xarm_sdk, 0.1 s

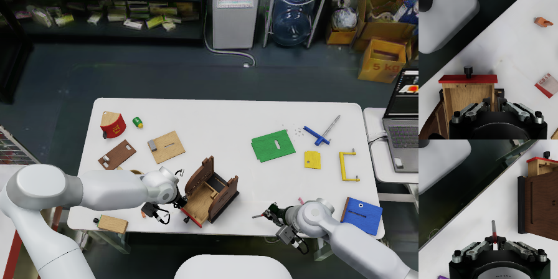R 396 -176 96, 29 36 -89, 58 67 46, 8. L 448 119 80, 19 -17 -97, 65 76 0, 13. Camera 48 -13 1338, 46 3 -89, 3 -100 -2
right.set_servo_cartesian([396.4, -175.8, 95.6, 152.8, -0.8, 139.8])
right.set_gripper_position(72)
left.set_servo_cartesian([447.5, 119.2, 80.3, -179.7, 14.6, 139.7])
left.set_gripper_position(123)

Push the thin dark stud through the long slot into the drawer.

right.set_servo_cartesian([394.8, -170.1, 87.7, 147.9, -5.9, 135.0])
right.set_gripper_position(0)
left.set_servo_cartesian([447.3, 118.9, 80.4, -179.7, 14.6, 139.6])
left.set_gripper_position(118)
